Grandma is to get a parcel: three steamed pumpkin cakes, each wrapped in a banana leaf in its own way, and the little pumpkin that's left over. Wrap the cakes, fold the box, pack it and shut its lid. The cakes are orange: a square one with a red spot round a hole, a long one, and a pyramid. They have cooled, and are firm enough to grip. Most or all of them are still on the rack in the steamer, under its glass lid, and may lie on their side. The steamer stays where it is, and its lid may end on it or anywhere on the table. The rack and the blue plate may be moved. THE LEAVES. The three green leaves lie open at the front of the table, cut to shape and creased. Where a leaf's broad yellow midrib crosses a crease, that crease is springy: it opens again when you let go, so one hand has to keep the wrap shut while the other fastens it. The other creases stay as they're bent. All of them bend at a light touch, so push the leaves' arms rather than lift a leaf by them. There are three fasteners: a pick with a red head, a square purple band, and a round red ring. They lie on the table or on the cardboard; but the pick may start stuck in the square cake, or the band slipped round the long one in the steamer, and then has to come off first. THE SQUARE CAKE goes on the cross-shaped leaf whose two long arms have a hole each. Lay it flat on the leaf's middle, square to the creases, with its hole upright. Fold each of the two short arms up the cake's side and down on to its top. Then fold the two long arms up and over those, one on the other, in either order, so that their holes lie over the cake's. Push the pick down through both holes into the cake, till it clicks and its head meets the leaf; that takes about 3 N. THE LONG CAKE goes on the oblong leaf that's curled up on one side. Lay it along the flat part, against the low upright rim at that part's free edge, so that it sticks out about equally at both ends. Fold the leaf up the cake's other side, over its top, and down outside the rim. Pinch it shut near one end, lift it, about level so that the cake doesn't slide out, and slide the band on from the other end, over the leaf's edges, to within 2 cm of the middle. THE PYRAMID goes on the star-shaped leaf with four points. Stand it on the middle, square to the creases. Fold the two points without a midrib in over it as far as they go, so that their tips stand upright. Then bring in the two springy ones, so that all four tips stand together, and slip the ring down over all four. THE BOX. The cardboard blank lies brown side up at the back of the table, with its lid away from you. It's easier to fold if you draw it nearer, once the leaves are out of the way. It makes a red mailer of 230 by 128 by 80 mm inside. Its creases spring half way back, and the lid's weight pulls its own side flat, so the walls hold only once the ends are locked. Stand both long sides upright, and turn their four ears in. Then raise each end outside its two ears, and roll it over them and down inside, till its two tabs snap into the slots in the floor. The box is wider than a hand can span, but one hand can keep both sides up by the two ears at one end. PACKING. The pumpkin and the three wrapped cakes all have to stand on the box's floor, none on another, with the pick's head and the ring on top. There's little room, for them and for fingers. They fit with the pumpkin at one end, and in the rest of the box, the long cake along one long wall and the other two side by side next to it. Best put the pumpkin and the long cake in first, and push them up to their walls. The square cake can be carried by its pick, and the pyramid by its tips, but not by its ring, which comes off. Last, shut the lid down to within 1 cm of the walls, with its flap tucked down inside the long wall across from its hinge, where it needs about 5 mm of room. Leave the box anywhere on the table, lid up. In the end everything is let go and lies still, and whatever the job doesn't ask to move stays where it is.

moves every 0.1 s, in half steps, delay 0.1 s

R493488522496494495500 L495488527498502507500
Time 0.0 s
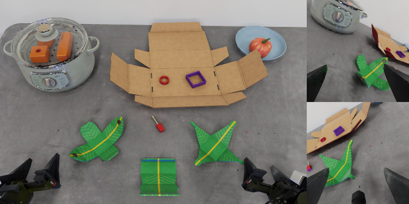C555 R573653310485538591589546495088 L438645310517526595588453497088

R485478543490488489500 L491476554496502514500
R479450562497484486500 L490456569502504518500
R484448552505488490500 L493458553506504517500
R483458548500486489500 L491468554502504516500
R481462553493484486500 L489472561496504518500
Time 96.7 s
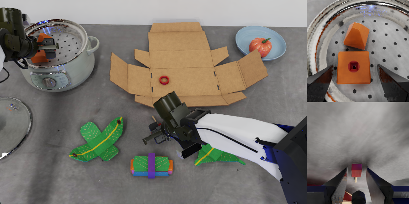C555 R511670346474586543415500448028 L413642398492577564599500512068

R501500502500502500472 L499508498497500499460
R501500502500500500485 L501508497497500499460
R500502500500500500486 L501508497497500499460
R500502500498500501486 L501508497497500499460
L501508497497500499460
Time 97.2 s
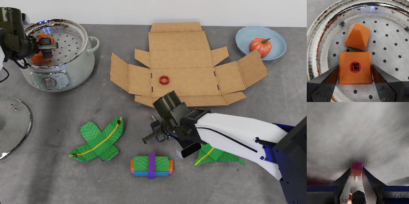C555 R511669346474586544415500448016 L412642398492577564599501512050

L501508497
L501508497
L501508497
L501508497
L501506497
L501506497
L501506497
L501506497
L501506497
L501506497
L501506497
L501506497
L501506497
L501506497
L501506497
L501506497
L501504497
L501504497
L501504497
L501504497
L502504499
L501504497
L501506497
L501504497
L501504497
R506476494 L501480497
R510452486 L501456497
R514414478 L507424491505504502490
R515388476 L512394487516508503490
R511416477498506505490 L531418468514518504490
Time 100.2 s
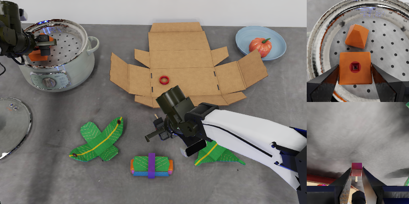C555 R513660344474587542414500448016 L413637395493578562599500512050

R510456480491512510490 L546448456511528502490
R507482483487512511490 L549476458507530502490
R504484488486514513490 L547478460507530502490
R501486491486516515490 L548472456510530503490
R501488491487516517490 L549470458510530503490
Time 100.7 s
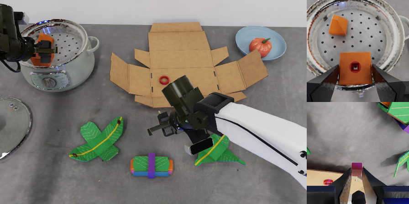C555 R515652340472589537410490457016 L422632383506578562600498493050

R501488491485516518490 L549474458510532503490
R501488491485518518490 L550478455510532503490
R500490489484516516490 L547480458510530503490
R500486489484516516490 L547482458510530503490
R500486489483518517490 L547488454509532501490
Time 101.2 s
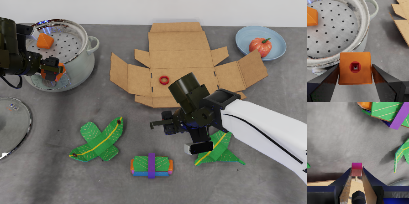C555 R516652337466590529408474471016 L433633370520579558596497471050

R501484491484516516490 L546488454509530501490
R499484492486516515490 L546490454511526500490
R499484492486516515490 L545496453511524502490
R499484490484516516490 L547498452511522502490
R497486492489510510490 L531490474511516500490
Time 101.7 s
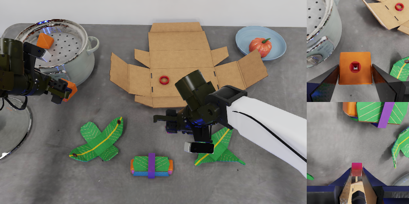C555 R517651335461589522408462488016 L443637355531580552588496453050

R497486492489512510490 L530492477513514500490
R499484492488514513490 L534502465513516500490
R501484491484516514490 L545506453511520500490
R497486492489510510490 L529494475513516500490
R497486492489510510490 L527496476513516500490
